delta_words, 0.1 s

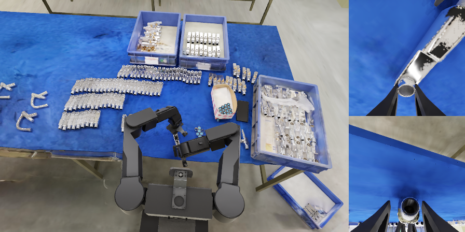R 44 1200 476, -14 86 49, -97 -1 -26, 43. L 15 1191 584, 1 99 -10, -71 -6 -70, 22. Camera 1220, 1 86 52, 100 -1 0

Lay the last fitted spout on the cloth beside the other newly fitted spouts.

R right 3 up 9 near 7 tipaway 0 open 1 L right 1 away 2 tipaway 1 ccw 1 close 12
